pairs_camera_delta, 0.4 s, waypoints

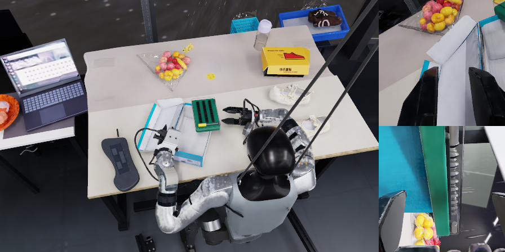R 144 -43 1195, -100 -4 7, -3 -57 -82, 63. L -77 8 1099, 6 -72 69, 90 34 27, 21. Camera 1088, 0 -55 -84

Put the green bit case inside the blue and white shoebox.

R: position x=-28 y=+2 z=+5 rotation rx=+1.1 ry=-0.2 rz=-0.8 grip=-1 | L: position x=-35 y=+63 z=-32 rotation rx=-3.8 ry=+30.6 rz=-13.8 grip=-20
